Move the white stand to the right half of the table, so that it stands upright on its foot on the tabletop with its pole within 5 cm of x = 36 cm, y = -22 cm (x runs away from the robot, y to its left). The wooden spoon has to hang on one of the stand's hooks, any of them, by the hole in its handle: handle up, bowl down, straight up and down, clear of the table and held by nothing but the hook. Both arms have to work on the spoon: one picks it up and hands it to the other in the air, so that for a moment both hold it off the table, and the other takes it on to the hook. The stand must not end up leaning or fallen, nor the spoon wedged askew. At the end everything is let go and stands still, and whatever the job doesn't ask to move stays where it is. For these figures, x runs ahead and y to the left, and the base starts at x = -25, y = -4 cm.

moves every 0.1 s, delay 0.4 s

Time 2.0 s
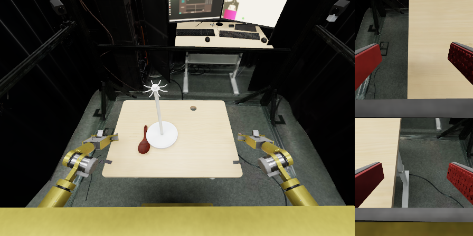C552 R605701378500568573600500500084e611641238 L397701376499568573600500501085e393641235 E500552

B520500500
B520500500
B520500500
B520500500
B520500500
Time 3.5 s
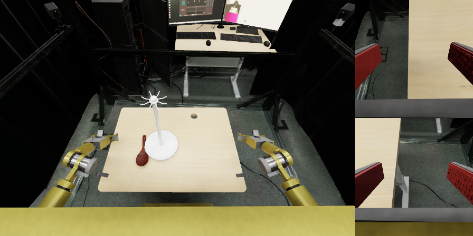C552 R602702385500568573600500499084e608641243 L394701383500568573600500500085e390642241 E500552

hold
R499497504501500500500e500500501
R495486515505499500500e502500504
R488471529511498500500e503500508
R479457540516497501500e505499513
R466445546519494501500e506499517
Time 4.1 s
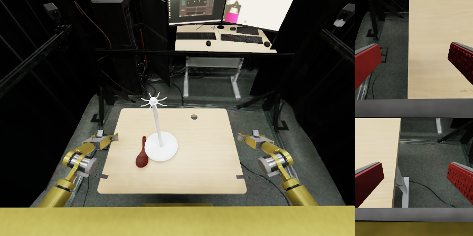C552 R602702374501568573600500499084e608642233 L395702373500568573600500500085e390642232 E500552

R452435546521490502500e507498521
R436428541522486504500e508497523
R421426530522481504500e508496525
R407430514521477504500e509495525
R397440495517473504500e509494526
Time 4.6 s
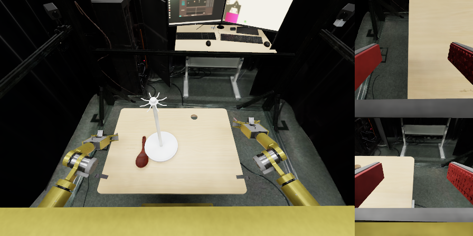C552 R587677395491543590600503509084e610641241 L395702373500568573600500500085e390642232 E500552

R392456476513469502500e509493526
R395471459508468501500e508492525
R405491446504468498500e508492524
R419508438501469495500e507491522
R436520437497472494500e507492520
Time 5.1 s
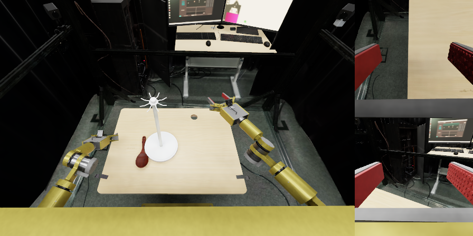C552 R541645399452510587588502548084e614639252 L395702373500568573600500500085e390642232 E500552

R453527441496476493500e506492517
R468528450496481493500e504494513
R481524462496487494500e503495509
R491514478497493496500e502497506
R497505492499497498500e501499503
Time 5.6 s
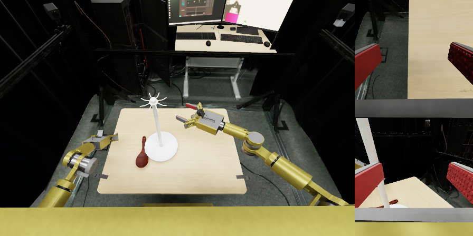C552 R495647366411513544544498590084e618635264 L395702373500568573600500500085e390642232 E500552

hold
hold
hold
hold
R494501502500500500493
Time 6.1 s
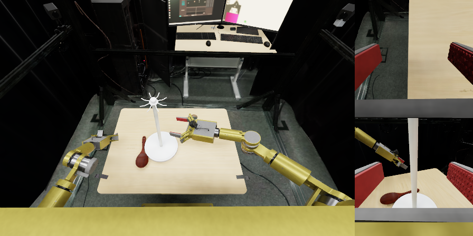C552 R490653355407521532532500595084e619633268 L395702373500568573600500500085e390642232 E500552

R489501503500500500493
R492499502500500500494
R491499503500500500487
R488500504500500500489
R486499504500500500491
R487499504
R487500503
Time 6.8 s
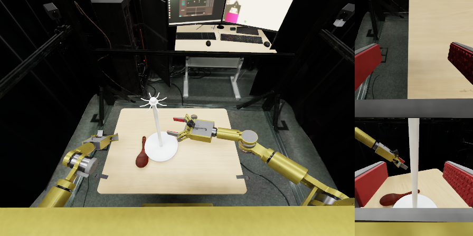C552 R486654356407521531532500595075e616633269 L395702373500568573600500500085e390642232 E500552

R490500502
R492499502500500500490
R492499503500500500490
R491500503500500500491
R492500503
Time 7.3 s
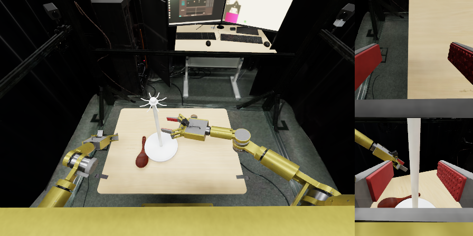C552 R480654357407521531532500595063e611633272 L395702373500568573600500500085e390642232 E500552

R493499502
R493499502
R494500501
R494500501
R495500501
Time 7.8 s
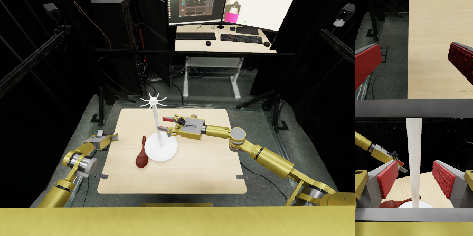C552 R476654359408521532532501595051e608632274 L395702373500568573600500500085e390642232 E500552

R496499502
R496499501
R496500501
R497500501501499500496
R497500501
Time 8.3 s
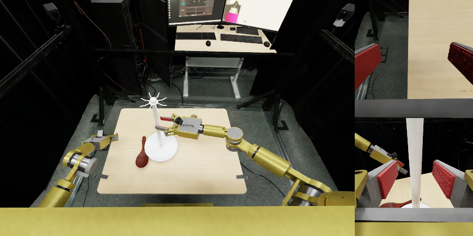C552 R473654360408521532532501595051e605632275 L395702373500568573600500500085e390642232 E500552

R497500501
R498499501
R498499501
R497500500
R497500500
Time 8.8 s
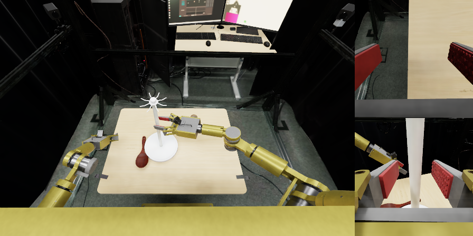C552 R471654360407521531532500595047e603632275 L395702373500568573600500500085e390642232 E500552

R498500501
R498500501
R497499501
R497499501
R498500500
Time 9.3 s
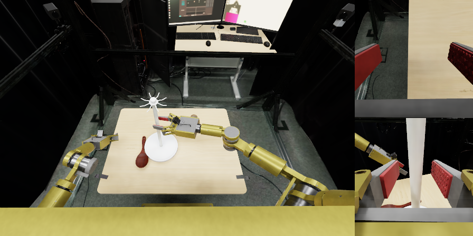C552 R470654360407521531532500595047e602632276 L395702373500568573600500500085e390642232 E500552

R499500500500500500460
R499500500500500500460
R499500500500500500463
R500500500499501500482
R500500500499500500482
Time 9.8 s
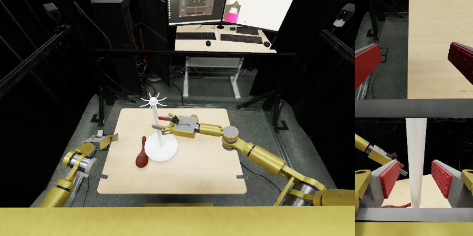C552 R469654361407521531532500595042e602631276 L395702373500568573600500500085e390642232 E500552

R500499499499500501482
R500499501
hold
hold
hold
